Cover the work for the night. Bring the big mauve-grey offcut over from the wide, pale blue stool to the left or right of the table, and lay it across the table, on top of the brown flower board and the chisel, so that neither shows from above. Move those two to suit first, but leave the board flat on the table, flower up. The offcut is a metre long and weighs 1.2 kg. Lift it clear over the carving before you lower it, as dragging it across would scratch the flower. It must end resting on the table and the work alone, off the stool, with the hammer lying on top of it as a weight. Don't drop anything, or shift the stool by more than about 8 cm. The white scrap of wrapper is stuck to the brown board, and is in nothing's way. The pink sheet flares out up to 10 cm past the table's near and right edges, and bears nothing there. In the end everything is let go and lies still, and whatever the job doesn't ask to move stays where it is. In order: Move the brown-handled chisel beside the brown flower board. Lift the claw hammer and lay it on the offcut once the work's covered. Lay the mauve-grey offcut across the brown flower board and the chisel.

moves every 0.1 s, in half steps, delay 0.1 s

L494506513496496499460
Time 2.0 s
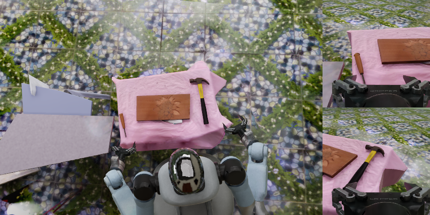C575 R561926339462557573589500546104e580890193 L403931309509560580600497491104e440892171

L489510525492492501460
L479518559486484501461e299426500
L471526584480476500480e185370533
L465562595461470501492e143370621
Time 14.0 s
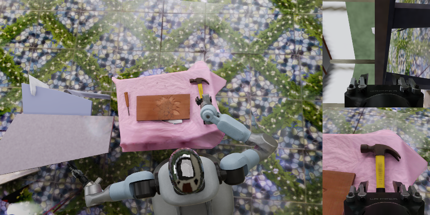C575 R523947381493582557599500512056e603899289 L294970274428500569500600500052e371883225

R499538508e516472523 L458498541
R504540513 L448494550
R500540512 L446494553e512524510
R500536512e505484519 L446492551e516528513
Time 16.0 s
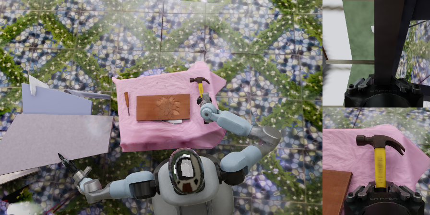C575 R523952384493583555599500513024e608888298 L277966291428503570503600499023e370882229

R495426505502474500490 L511420498506500501490
R494434509504464501490 L523422496508500503490
R501442508504460501490e549414499 L556446494507502505490e486448475
R501446508504458501490e550392505 L578462494507504505490e492462474
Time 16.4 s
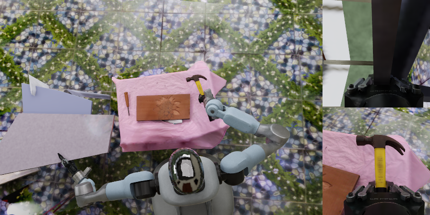C575 R522940383481583552594501534024e615876299 L283956290429505570505600499023e364867226

R504450509504458499490 L593474490506504503490
R504454509504458499490 L595474491505504505490
R508454510502456498490 L597472493505506505490
R508452510502456498490e511398506 L599476491505506505490
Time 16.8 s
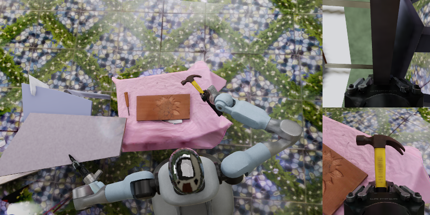C575 R521931383463582543577501563024e623854301 L304956288432504573505600499024e363863222

R510450514504458499490 L599478491505506505490e507498471
R506452513504458501490 L601480494505506505490e519506438
R506458511502464500490 L601480492506504503490
R506462513502470502490 L596478487508504503490
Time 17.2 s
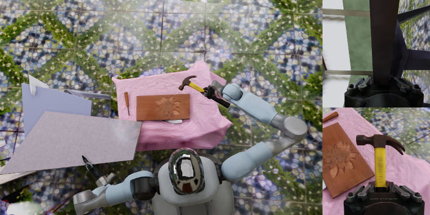C575 R521924382453582531555500584024e624841301 L324956286435504576505600499024e365863216

R502472513502478502490e494472511 L595476491508504503490
R500480510502488500490e492472511 L597476493508504503490
R501486508 L580482496508504503490
R497490506 L567488500508504503490
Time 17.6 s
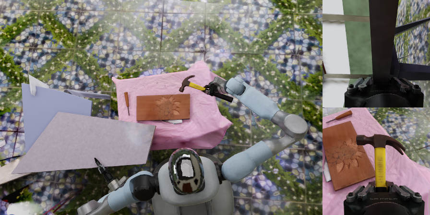C575 R522919383448583523540500592024e624836303 L347957282438505578506600498024e372868201

R497494504 L536496502506502503490e536526458
R497494504 L517500507508500501490e538526460
R495494503e495478505 L499506504
R495494503e495474505 L495512503504500501490
